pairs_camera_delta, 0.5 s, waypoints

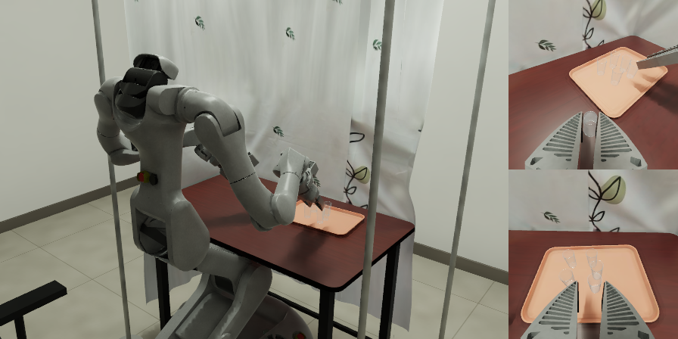R 235 138 1968, 38 46 80, 82 24 -53, 43. L 55 121 2069, 68 61 41, 26 32 -91, 25. Camera 890, 0 -94 -34

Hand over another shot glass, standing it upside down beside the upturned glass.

R: position x=+9 y=-3 z=+1 rotation rx=-1.2 ry=+0.8 rz=-2.1 grip=+1 | L: position x=+1 y=+7 z=+3 rotation rx=+0.9 ry=+0.2 rz=+0.1 grip=-1
